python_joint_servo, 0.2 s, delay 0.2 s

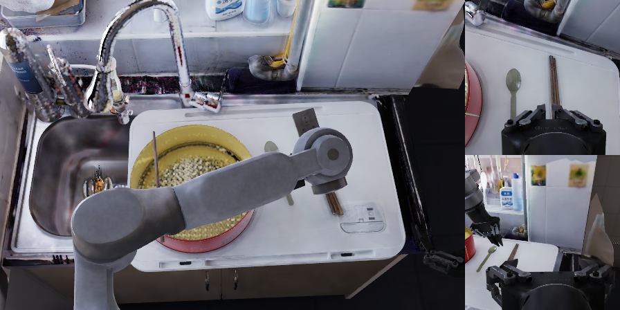R joints -105 58 71 134 41 -33 -22, 421 -348 160, 93 24 -27, 25 -97 2, 102. L joints 158 84 -115 -73 -157 2 -71, 606 -131 70, 45 -11 -89, 18 -96 21, 13. Camera 95 64 1095, 46 -2 -89, -5 -100 0
right.servo_j([-1.830, 1.018, 1.243, 2.334, 0.715, -0.580, -0.385])
right.gripper.move(0.102)
left.servo_j([2.758, 1.461, -2.013, -1.281, -2.739, 0.041, -1.239])
left.gripper.move(0.013)

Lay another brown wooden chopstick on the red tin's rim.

left.servo_j([2.828, 1.536, -1.975, -1.172, -2.698, 0.023, -1.176])
left.gripper.move(0.012)
